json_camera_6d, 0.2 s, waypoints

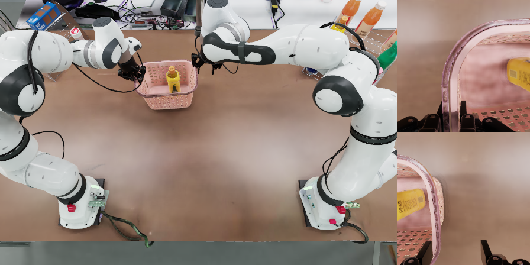R 31 -275 1150, -10 44 89, 99 1 10, 59. L -290 -244 1222, 15 43 89, 99 -10 -12, 19. Camera 1164, -1 -42 -91
{"right": {"position": [0.031, -0.275, 1.150], "rotation": [-0.033, -0.899, 0.437, 0.995, 0.014, 0.102], "gripper": 0.059}, "left": {"position": [-0.290, -0.244, 1.222], "rotation": [-0.037, -0.897, 0.440, 0.988, -0.099, -0.119], "gripper": 0.019}}

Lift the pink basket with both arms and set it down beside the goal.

{"right": {"position": [0.018, -0.273, 1.169], "rotation": [-0.017, -0.906, 0.423, 0.994, 0.029, 0.101], "gripper": 0.060}, "left": {"position": [-0.267, -0.241, 1.223], "rotation": [-0.026, -0.906, 0.422, 0.991, -0.078, -0.107], "gripper": 0.000}}
